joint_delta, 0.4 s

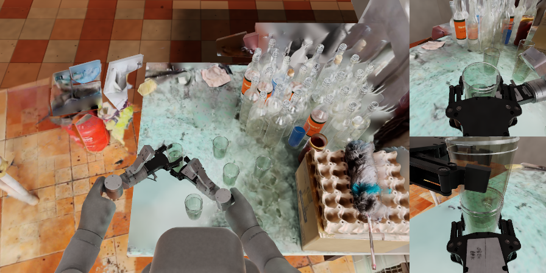R joints 20 1 -36 -50 11 -15 18, 535 89 59, 67 72 -16, 73 -68 0, 58. L joints -17 32 30 -76 -31 -3 -38, 532 94 157, 60 -79 -16, -80 -60 1, 62. Camera -32 4 1272, 50 -2 -87, -2 -100 2

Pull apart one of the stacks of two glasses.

R509512467497528500485486 L528562456348458603536485
